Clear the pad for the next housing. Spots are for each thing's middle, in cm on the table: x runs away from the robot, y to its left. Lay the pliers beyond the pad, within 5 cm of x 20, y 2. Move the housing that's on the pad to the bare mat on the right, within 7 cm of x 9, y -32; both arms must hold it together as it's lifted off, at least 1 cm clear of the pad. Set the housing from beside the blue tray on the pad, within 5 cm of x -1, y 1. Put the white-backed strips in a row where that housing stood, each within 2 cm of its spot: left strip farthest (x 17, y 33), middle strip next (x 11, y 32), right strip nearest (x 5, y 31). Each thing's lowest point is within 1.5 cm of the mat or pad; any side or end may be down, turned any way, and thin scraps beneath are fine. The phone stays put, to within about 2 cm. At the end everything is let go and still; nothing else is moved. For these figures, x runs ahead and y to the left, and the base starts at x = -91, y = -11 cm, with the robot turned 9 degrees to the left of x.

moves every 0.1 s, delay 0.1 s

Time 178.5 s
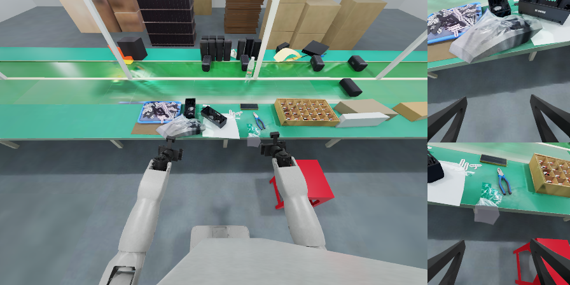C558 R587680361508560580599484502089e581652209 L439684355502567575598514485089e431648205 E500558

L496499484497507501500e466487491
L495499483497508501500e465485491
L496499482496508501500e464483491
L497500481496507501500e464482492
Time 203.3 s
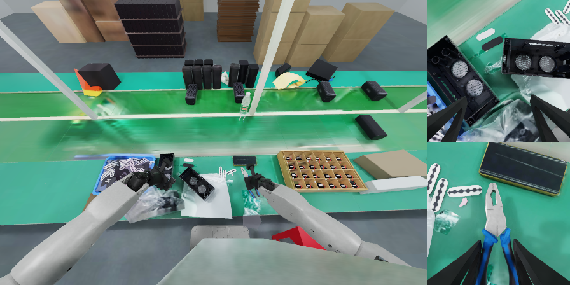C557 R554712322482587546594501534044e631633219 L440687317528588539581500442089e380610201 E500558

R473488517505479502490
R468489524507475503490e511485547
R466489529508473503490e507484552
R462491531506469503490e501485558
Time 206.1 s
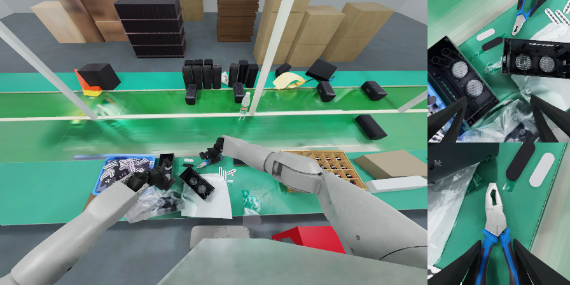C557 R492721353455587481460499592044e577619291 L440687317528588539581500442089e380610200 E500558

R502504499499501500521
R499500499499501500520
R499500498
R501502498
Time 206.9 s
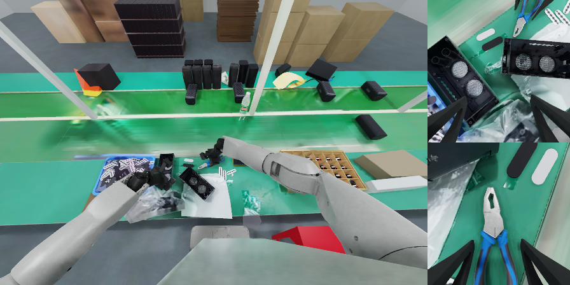C557 R492723353455587481461500592063e576619291 L440687317528588539581500442089e380610201 E500558

hold
hold
R500490500501500499500 L502499499501504499500
R500481500 L504499498502509498500
R501463496501497500500 L506500497503515498494
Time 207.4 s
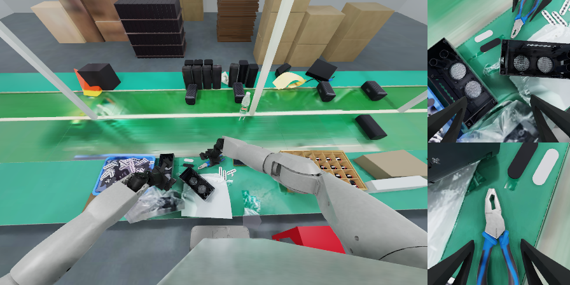C557 R491720351455587481461500592063e580618292 L443687315533587538578498437089e378608202 E500558

R505448496501495499500 L506497500505517497494
R508445478502489499494 L507497501505522496490e484477521
R509450462502483498494 L510498499505526495494e487481523
R510468442502480498489 L509497501505528495490
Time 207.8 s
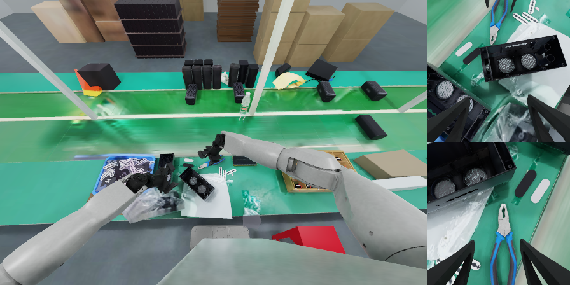C557 R492700343460588476448500586058e593613293 L449688312550582529554497416077e373603208 E500558

R511484434502480498493e533498489 L508496505505527495494
R510495428501482499490e528507482 L511497504503528496490
R509502425500485499494 L513499501502528497493
R508505431500490499491 L516499503502528498489
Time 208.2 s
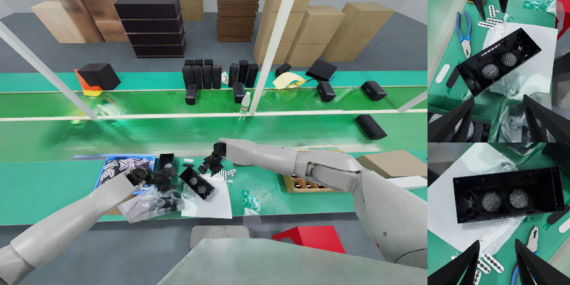C557 R495696320468590470430499571047e603612291 L453688310562578511520498402066e373602215 E500558

R507505439500492499494 L517499504502528499494
R505507459500496500495e512517476 L518501504502528500490
R504509475e507519476 L518502504502529501494
R502508487 L519505503503529503490
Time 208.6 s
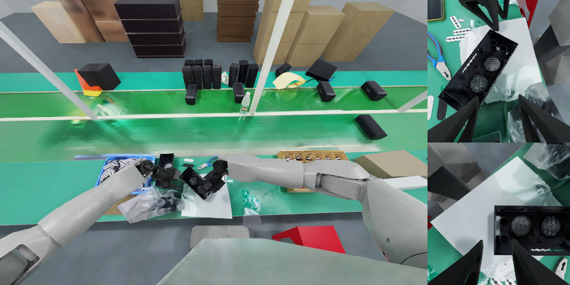C557 R496699300471590468424499565038e609616284 L459691307560578482474498404051e379609227 E500558

R504506489 L519507503503528503494
R501500497 L518511503503525503491
Re500505493 L516516503504522503495
R501498503e500506492 L512517503503515502500
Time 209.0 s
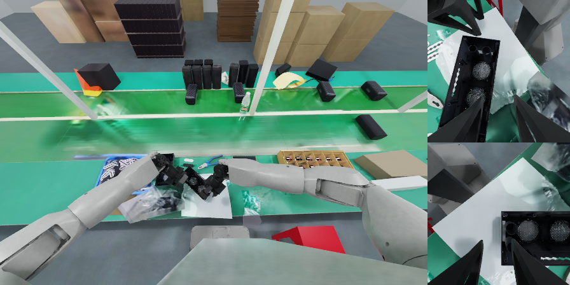C557 R498701297473590466423501564038e610619281 L464696306546582465441499420040e386616236 E500558

L508517502501508501500
R502502495 L503510502
L500504500
R499497502
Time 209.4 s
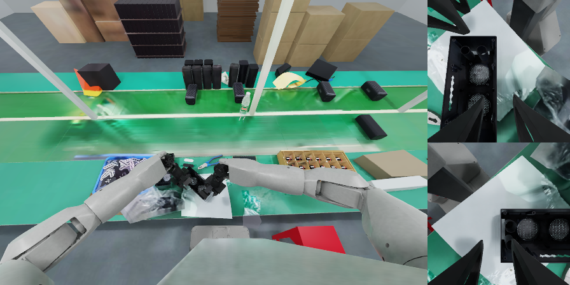C557 R498702296473590466424501565038e610620280 L467701306543582463435499424040e390619240 E500558

R499497503
hold
hold
hold
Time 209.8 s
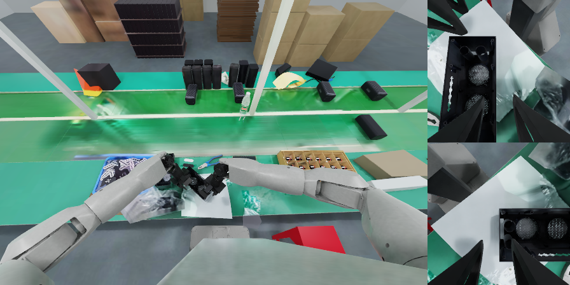C557 R498701297472590467424501565038e610620279 L467701306542582463435499424040e390619240 E500558

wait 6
R500504501 L499505504501499500500
R499510503500499500500 L499512507
R499514502 L500517505
R498513501 L503515502
R498511499 L504513500
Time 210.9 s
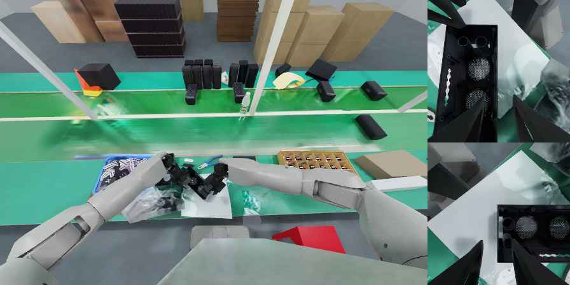C557 R498705299473590467423500564038e609621279 L465706308542583464436499423040e392620240 E500558

R499510498e496507492 L503511499
R499506499e497506492 L502507499
R498506496 L502505499
R498505497 L502506499
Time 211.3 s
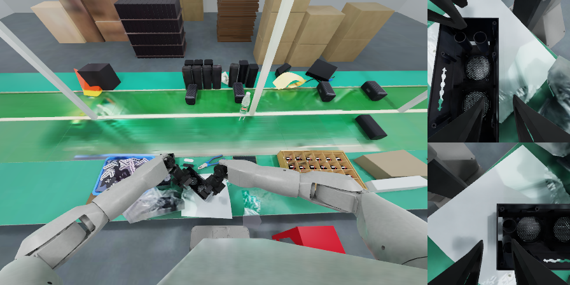C557 R498709298472590466423500564038e607623277 L465710309542583464436500424040e394622241 E500558

R499505499 L502508499
R499505500 L503508498
R499504500 L503505499
R499502499500500500461 L502503499500500499460
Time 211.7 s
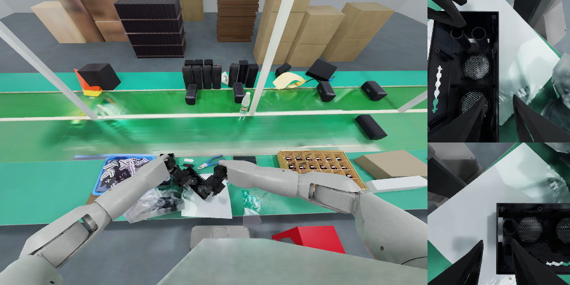C557 R498710299473590466423501564038e606624277 L466712309542583464436499424040e395623241 E500558

R499500499500500501461 L501501499500500499460
R499500499500500501476 L501501499500500499474
L501500498500500500494
L501501498500499500495
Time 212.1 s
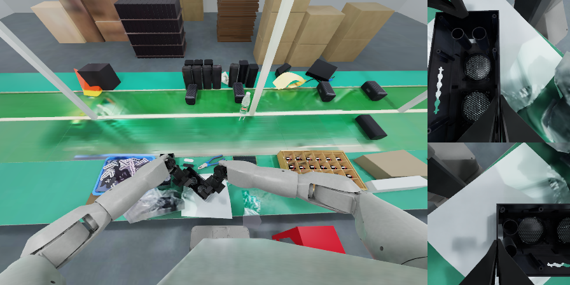C557 R498711299472590466423500564002e606624277 L466712309543583464435501424005e395623241 E500558

L501501498500499500495
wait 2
R499495499 L501494499
R499489500 L501489499
R500479500 L500480500
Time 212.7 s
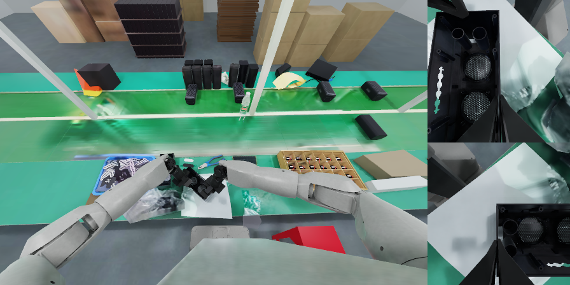C557 R498710298472590466423500564002e607624277 L466712309543583465436501423005e394622241 E500558

R500469501 L499472500
R500470501 L499472501
R500475504 L499477504
R499485502 L499487503
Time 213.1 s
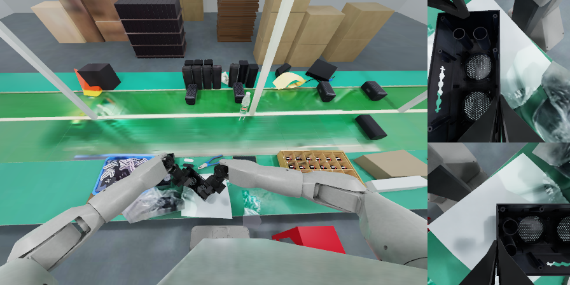C557 R498704297472590466423500564002e609622277 L466705308543583464436500423005e392620240 E500558

R500491500 L500493501
R500494501 L499496501
R500493501 L500496501
R500494500 L500496501
R500494500 L500496501
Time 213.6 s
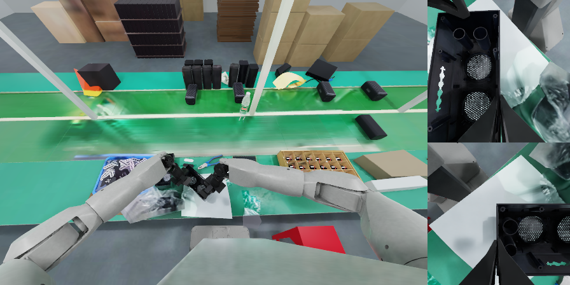C557 R498702297472590466423500564002e610622278 L466703308543583464436500423005e391619240 E500558

R500495501 L499497501
R499495501 L499497501
R499496501 L499498501
R499497500
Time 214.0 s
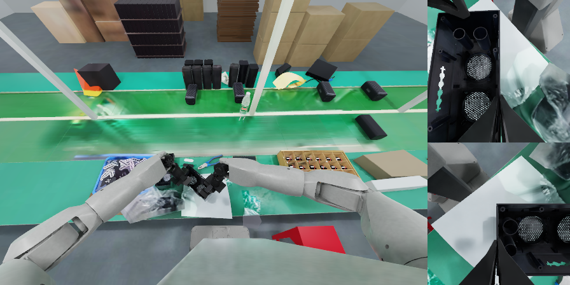C557 R498701298473590466423501564002e610621278 L466703308543583464436500423005e391619240 E500558

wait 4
R509499499 L510499499
R518499499 L519499499
R538499499 L537499499
R553500498 L553499500
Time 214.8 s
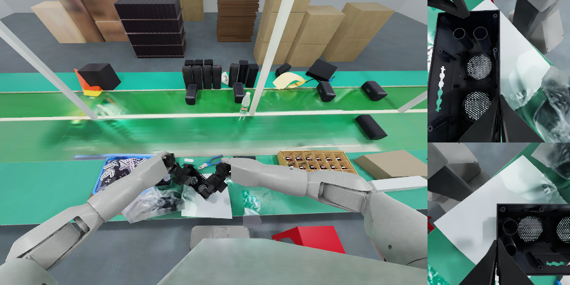C557 R503700297472590466423500564002e616619276 L471702308543583464436500423005e394622241 E500558

R565500498 L565500499
R570500497 L570499498
R570500498 L571498498
R571500498 L571498498
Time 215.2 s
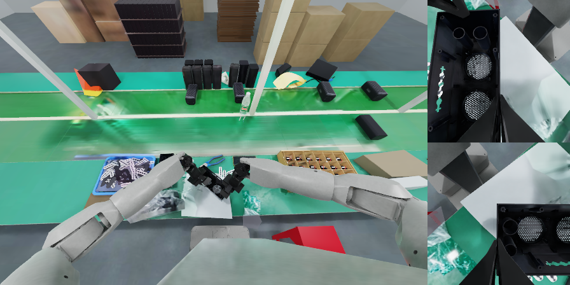C557 R525700297473590466423501564002e631613270 L493702307543583464436501423005e404628245 E500558

R570500498 L571499498
R570500498 L570499498
R570500498 L570499498
R570499498 L570499497
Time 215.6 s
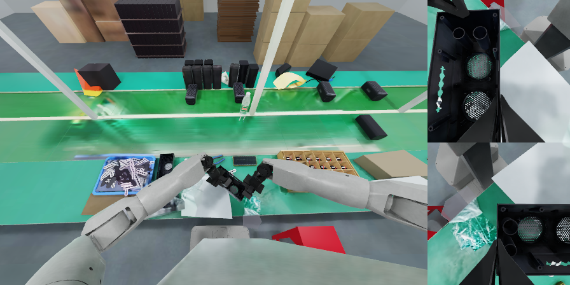C557 R554700296472590466423501564002e649602260 L522702307543583464436501423005e422636252 E500558

R570499498 L570499497
R570499498 L570499497
R570500498 L570499498
R570500498 L569499498
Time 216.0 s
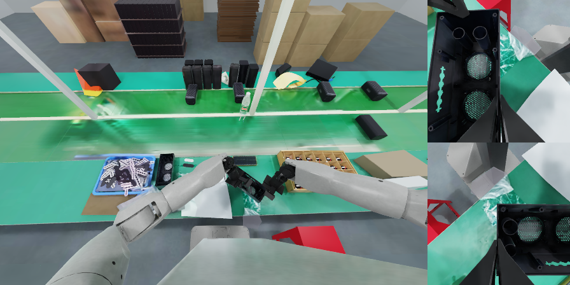C557 R580700295472590466423501564002e659592250 L548702306544582464436501424005e441640257 E500558

R565504498 L565503498
R560509498 L560508498
R543519498 L543519497
R529527498 L530526497
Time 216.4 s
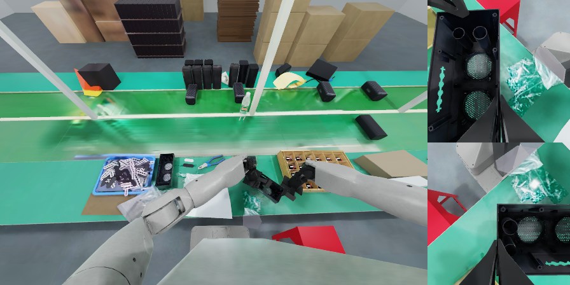C557 R601702295472590466423500564002e665586244 L569704306544583465436501424005e458641261 E500558

R512525498e494513498 L513524498
R502520498e494513499 L503519497
R499512497500500500532 L499510498499500501532
R500506498500500500532 L500505498499500501532
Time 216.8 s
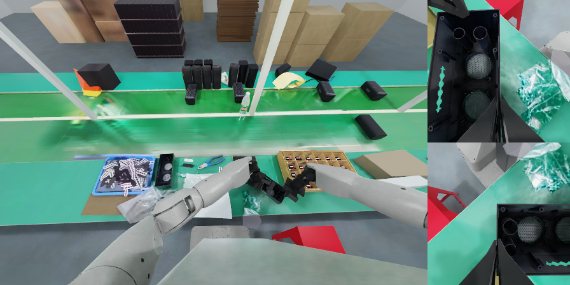C557 R605710295472590466423500564009e663589243 L574712306544583464435501424011e466641261 E500558

R501502499500500499525 L500502498499500501525
R504502500500500499506 L502499497500500500506
R504502499 L502499497
R503502499 L502500497
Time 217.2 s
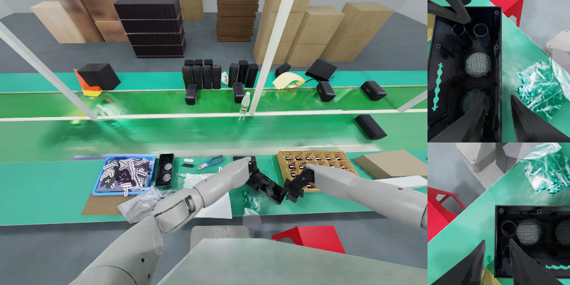C557 R605711295472590466423500564033e663590243 L573713306543583464436500423035e466641261 E500558

R503501500 L501500498
R502500500 L502498499
L501498499
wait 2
R501492500 L500491500
R501485500 L500482500
R502469500 L498472501
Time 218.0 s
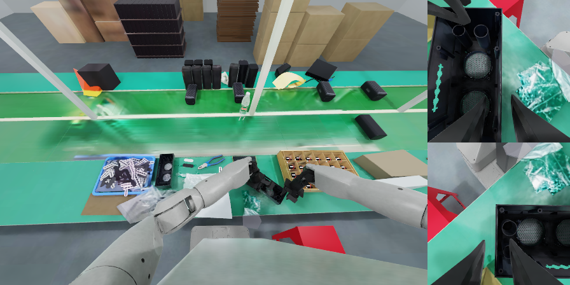C557 R605709293472590465423500563033e664588243 L574711305543583464436500423035e465641262 E500558

R503456504501501499500 L493468503501502500500
R503446519503501498516 L474473508503507503500
R504445530504501497516 L458479515505511505500
R502460541506501497529 L441487521507514507500
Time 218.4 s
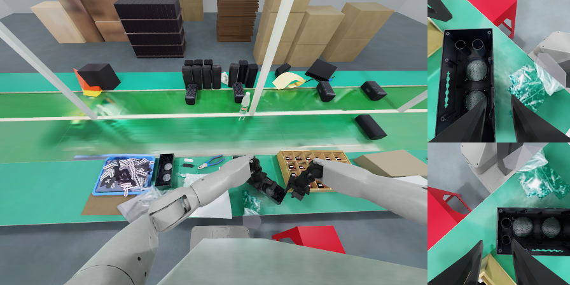C557 R606692298474591467423502564047e667582242 L568701304538585462429500430035e458639264 E500558

R500474546506500497521 L432493523509515507500
R499488536504500497520 L427496522509515507500
R497495525503500498510 L427497522509515507500
R498499511501500499505 L428499521509514506500
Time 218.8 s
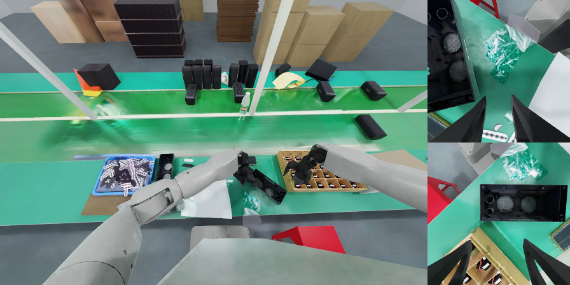C557 R605684314477594474423499564075e666581245 L542700312522591466416500446035e441633270 E500558

R501500503 L430498521508514505500e449475511
L428498520508513505500e449473509
L427496523508512504500
L428494524508510503500
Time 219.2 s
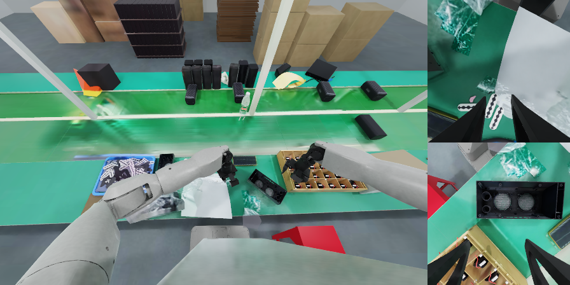C557 R605685314477594474423499564075e666581246 L517700317511595472407500464035e424625272 E500558

L428497521507510503500
L428498519506509503500
L429498518506509503500
L429497518506508502500
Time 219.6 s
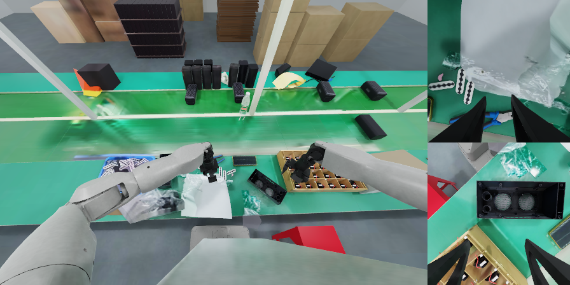C557 R605685314478594474423500564075e666581246 L490700325505598480403500477035e407617269 E500558

L429497518505507502500
L428497518505506502500
L428497518505506502500
L428497517503505502500
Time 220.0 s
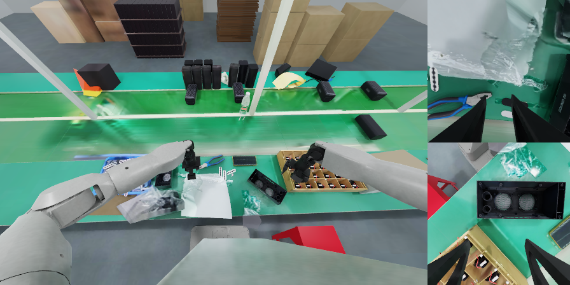C557 R605685314478594474423500564075e666581246 L466700330503599486401501488035e394609264 E500558

L428498518503504502500
L433499518503502502500e477474494
L439500516502501502500e480475497
L456500513
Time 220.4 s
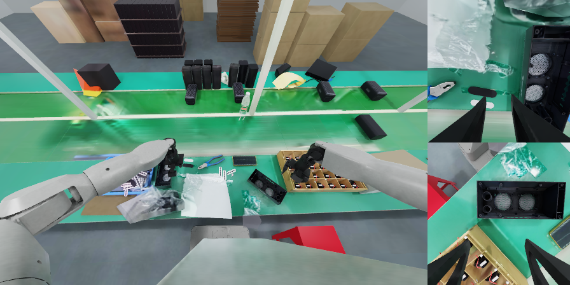C557 R605685314478594474423500564075e666581246 L441702335501599489400500493035e386602261 E500558

L470500513
L488500505
L497498502e498493503
L499497501e498493503
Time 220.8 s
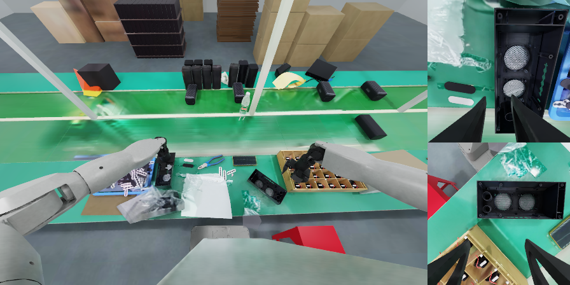C557 R605685314478594474423500564075e666581246 L433703338500599489400499492035e384599261 E500558

L499495504
L499494505
L499496503
L499498501
